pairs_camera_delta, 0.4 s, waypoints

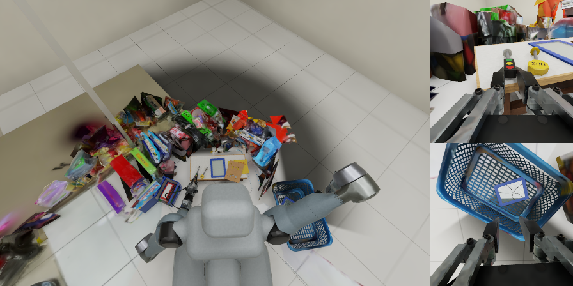R 602 352 1240, 1 47 88, -67 -65 35, 30. L -145 264 1569, 24 -80 56, 97 21 -12, 17. Camera 1647, -1 -47 -88

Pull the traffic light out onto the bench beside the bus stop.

R: position x=+0 y=+0 z=+0 rotation rx=+0.1 ry=+0.0 rz=+0.0 grip=+1 | L: position x=-1 y=+0 z=+0 rotation rx=-0.1 ry=-0.4 rz=+0.2 grip=+14
